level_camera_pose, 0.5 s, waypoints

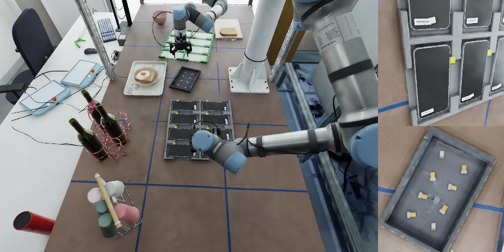R -61 857 1200, 1 100 1, -99 1 -13, 88. L 146 857 492, 34 84 43, 4 -47 88, 88. Camera 995, -1 82 58, 100 1 0
R485714550501600501401501487088 L536714373534584543504453588088

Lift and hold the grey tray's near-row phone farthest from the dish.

L542724380532595499503500600088
